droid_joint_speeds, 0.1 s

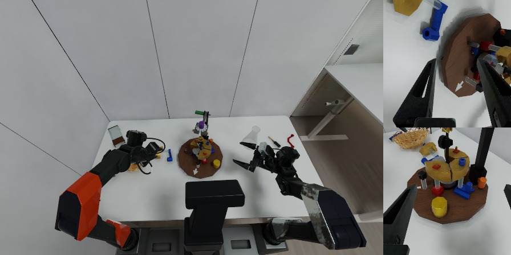R joints 2 80 -23 -49 57 -10, 279 -184 189, 51 85 -10, 86 -51 2, 91. L joints -21 90 -70 30 -10 -62, 317 184 143, 49 -40 -77, 44 -65 62, 41. Camera -75 21 831, 62 0 -79, -3 -100 -2

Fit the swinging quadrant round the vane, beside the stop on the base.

[0.00, 0.00, 0.00, 0.00, 0.00, 0.00, 0.00, -0.03, 0.24, -0.41, 0.46, 0.20, -0.53, 0.61]
